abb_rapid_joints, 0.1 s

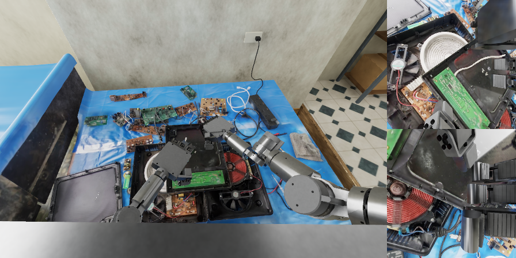R joints -59 119 -76 28 105 -16 29, 560 -68 135, -11 9 -99, -99 -2 11, 0, tips -61 -84 119, -59 -90 114, -32 -96 99, -6 -90 64. L joints -75 -96 -61 88 -50 5 -104, 388 57 202, -6 1 -100, 100 -2 -6, 89, tips -60 65 141, -78 164 130, -56 190 129, -11 105 33. Torso joints 121. Base. Camera 59 0 865, 62 1 -78, 1 -100 -1
T_ROB_R: MoveAbsJ [-58.6,119.0,-76.2,28.3,105.1,-15.9,28.8], vmax, fine, tool0;
T_ROB_R: g_MoveTo 0.0;
T_ROB_R: Set_thumb [-61.2,-84.5,118.8];
T_ROB_R: Set_index [-58.6,-90.4,113.9];
T_ROB_R: Set_middle [-31.8,-95.7,99.1];
T_ROB_R: Set_ring [-5.5,-90.2,64.5];
T_ROB_L: MoveAbsJ [-74.6,-96.5,-60.7,88.3,-50.2,4.7,-103.5], vmax, fine, tool0;
T_ROB_L: g_MoveTo 88.9;
T_ROB_L: Set_thumb [-59.8,64.5,140.6];
T_ROB_L: Set_index [-78.2,163.8,130.2];
T_ROB_L: Set_middle [-56.3,189.6,129.0];
T_ROB_L: Set_ring [-11.0,104.7,32.5];
Set_torso [121.1];
Set_base [0.0,0.0,0.0];

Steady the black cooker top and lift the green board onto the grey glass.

T_ROB_R: MoveAbsJ [-58.5,118.9,-76.1,28.2,105.3,-16.1,28.6], vmax, fine, tool0;
T_ROB_R: Set_thumb [-61.1,-84.1,119.1];
T_ROB_R: Set_index [-58.5,-90.2,113.7];
T_ROB_R: Set_middle [-31.8,-95.4,98.7];
T_ROB_R: Set_ring [-5.6,-90.0,63.8];
T_ROB_L: MoveAbsJ [-76.4,-97.0,-59.2,85.0,-49.7,6.9,-104.5], vmax, fine, tool0;
T_ROB_L: g_MoveTo 92.3;
T_ROB_L: Set_thumb [-59.7,64.8,140.4];
T_ROB_L: Set_index [-77.8,163.0,130.1];
T_ROB_L: Set_middle [-55.8,188.8,129.1];
T_ROB_L: Set_ring [-11.0,104.7,32.3];
Set_torso [119.7];
Set_base [-0.2,-0.1,0.0];
